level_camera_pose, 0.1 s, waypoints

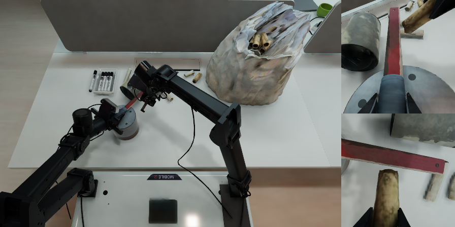R -78 716 501, -24 91 35, 46 -21 86, 23. L -203 747 438, 55 42 73, 79 4 -62, 26. Camera 879, 1 86 51, 100 -1 0
R480679375476591535546479586023 L449687359555542573579504438026

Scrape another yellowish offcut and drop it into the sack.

R484680373475590535547479586000 L450689357557544569577501437000
